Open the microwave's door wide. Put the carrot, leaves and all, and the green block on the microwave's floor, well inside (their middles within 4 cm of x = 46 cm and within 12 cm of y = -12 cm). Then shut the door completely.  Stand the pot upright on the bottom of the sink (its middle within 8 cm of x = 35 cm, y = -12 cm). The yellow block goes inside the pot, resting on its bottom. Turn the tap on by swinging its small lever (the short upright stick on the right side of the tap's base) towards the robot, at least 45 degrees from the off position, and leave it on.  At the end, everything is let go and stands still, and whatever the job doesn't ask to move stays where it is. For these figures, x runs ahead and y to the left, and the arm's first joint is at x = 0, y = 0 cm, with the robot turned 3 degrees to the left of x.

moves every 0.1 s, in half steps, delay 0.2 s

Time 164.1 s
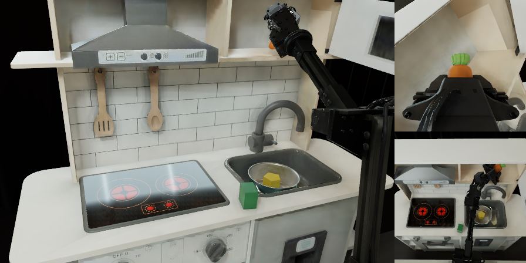C523 R550521449529525592426445538036

R500500503501500499510
R497498500501500501507
hold
hold
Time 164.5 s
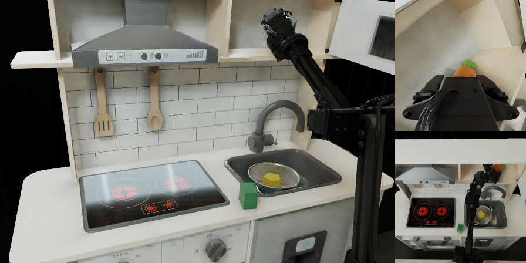C523 R549522451529524593426444538046

hold
hold
hold
hold
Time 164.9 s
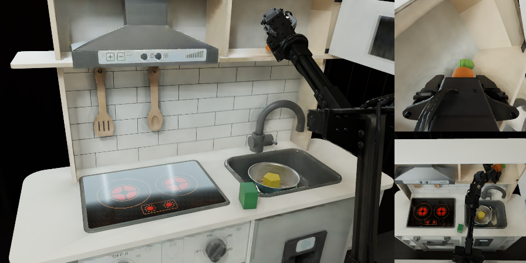C523 R549522451529524593426444538046

hold
R486486474
R477472450500498500500
R469472422490490498500
R465468397483486500500
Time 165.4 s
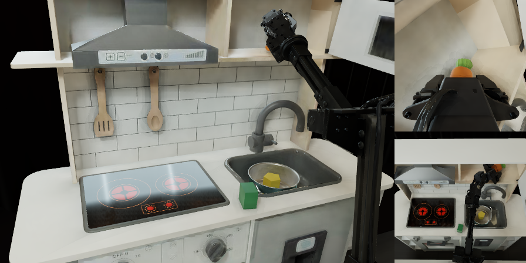C523 R550523450530525592426445539046

R470498388465474495500
R471526386451464492500
R472554391444462490500
R469566396442458486500
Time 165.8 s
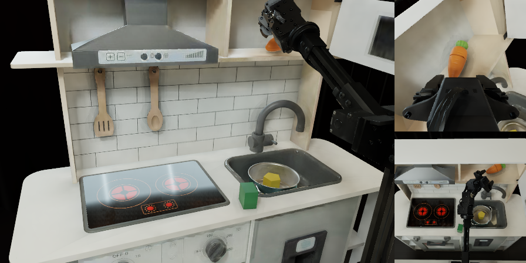C523 R544522434522538590421454539046

R468584406439456486500
R466594416438456488500
R466604422437454486500
R466612424435454485500
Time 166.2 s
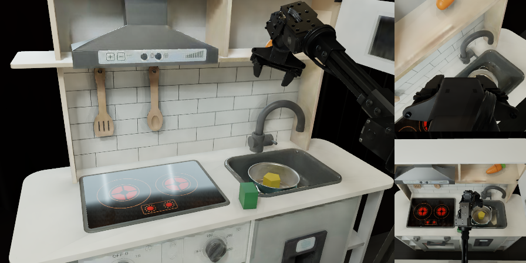C523 R538537415505572569407478530046

R467614426437456486500
R469616427439456489500
R476608440451462492500
R481602452461470494500
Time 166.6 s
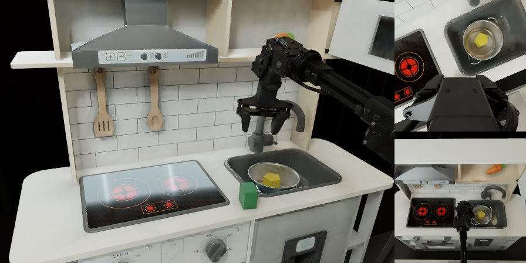C523 R532560400498595530400497505046

R488576470476484498500
R492550486490492501500
R494524494497496503500
R496508493
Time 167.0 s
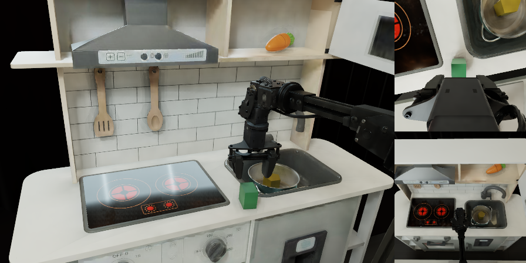C523 R529580389501600502401501486046

R496502496
R496502496
R496500496
R494502497
hold
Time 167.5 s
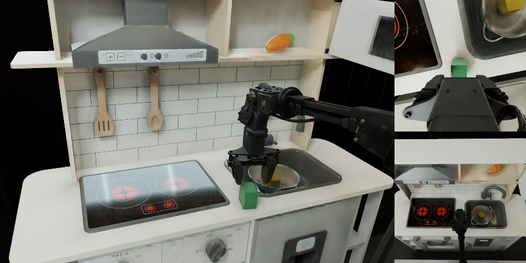C523 R529583389500600501401501485046

hold
hold
hold
hold
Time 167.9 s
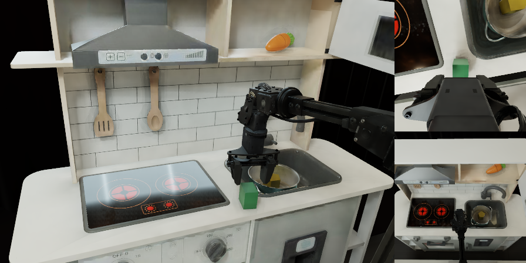C523 R528583389499600501401500484046

R504510501
R507522504500502497500
R508536503500504497500
R511544503500506497500
R511536503499506496500
R508524503
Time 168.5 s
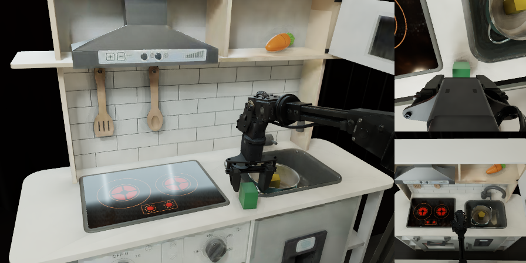C523 R528588389499600501401499483046

R506512503500504497469
R506504503500504497469
R504500501501502499482
R504500501501502499490
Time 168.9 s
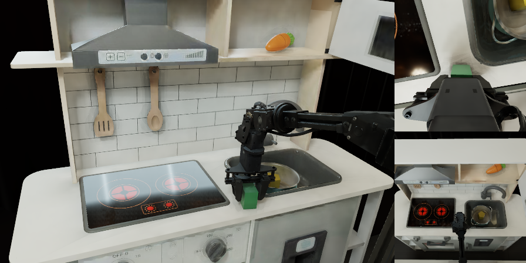C523 R528592389500600500401500484030

R504502501501504499490
R504500501501502499490
R504500501
R504500501
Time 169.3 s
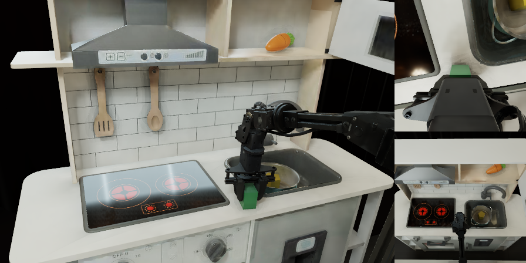C523 R528592389500600501401500484026

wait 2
R500472497
R499442496501498501490
R504410496511496506490
R507386502522494509490
R514372529544492514490
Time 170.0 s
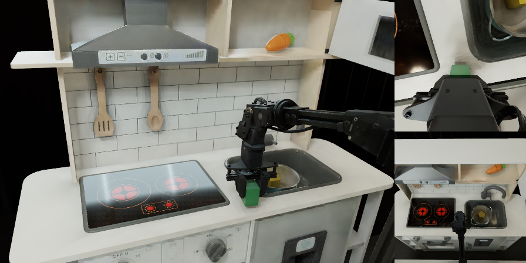C523 R529588388501600500401501484026

R516370557563492517490
R517366564572494520490
R514364564573492521490
R516364563573494521490
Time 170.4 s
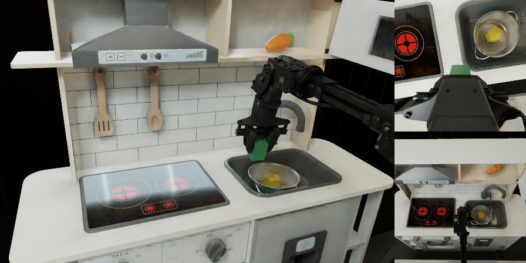C523 R531565396491595531402497479026

R519366563573496518490
R514372564572496520490
R513376568570496518490
R502408565562498515490
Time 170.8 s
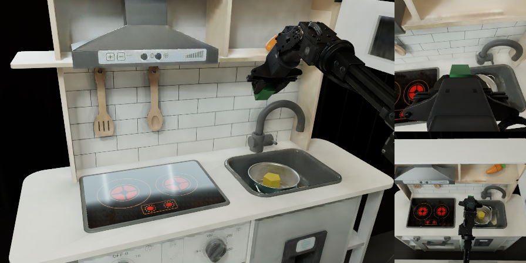C523 R533542410480570569403497474026

R489440563554500512490
R465478576538498508490
R449496588528496506490
R455518580514496503490
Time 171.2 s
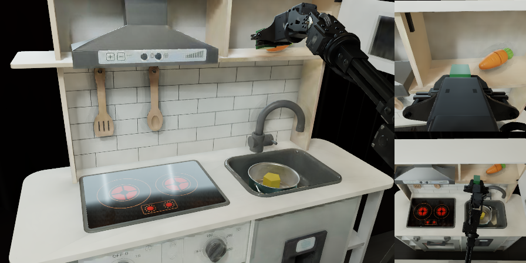C523 R534520425474522594404499473026

R462532562
R477526536
R483518519
R487506507501498501516
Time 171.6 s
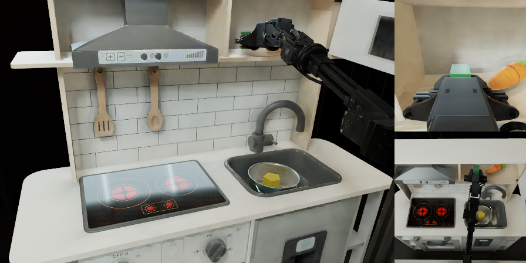C523 R528524440473513595404500473026

R492500500500498500516
R493496498500498500512
R493498498
R493498498
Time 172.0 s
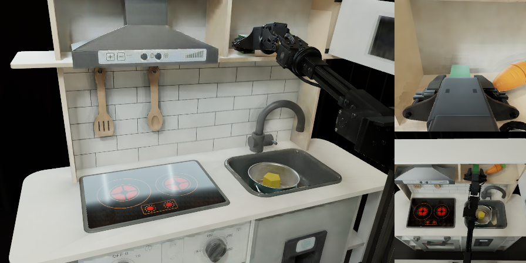C523 R528525442473512596404501473040

R493498498
R496500499
hold
hold
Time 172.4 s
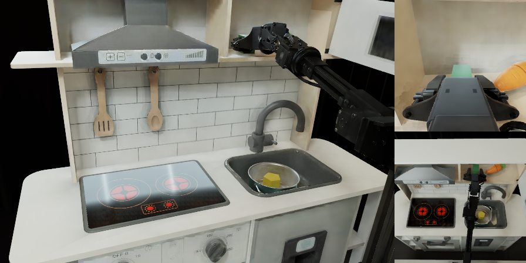C523 R527525442473512595404501472041

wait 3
R510488476
R524478452
R545476434497502503500
R562476426496502504500
R578492436496500507473
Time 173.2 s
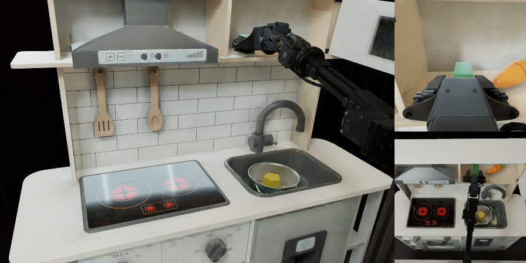C523 R528524437471514595404500471041

R587506449493496510473
R594520465493494513469
R595526472497492514483
R607548475502488520500
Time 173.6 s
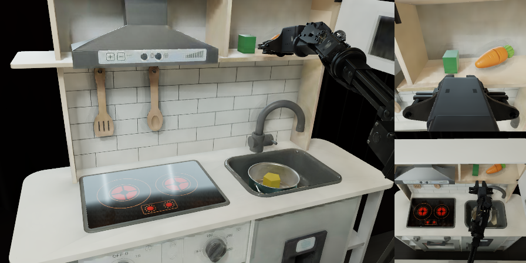C523 R540525426464517592407494464011

R619564480507486524500
R636566474518490527500
R642566469526492527500
R648554463529496525500
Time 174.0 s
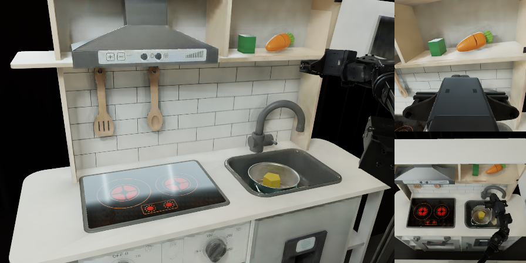C523 R554532421450510586414485451000

R649530456536498520500
R650508448538498519500
R648494443535496516500
R638480442534496512500
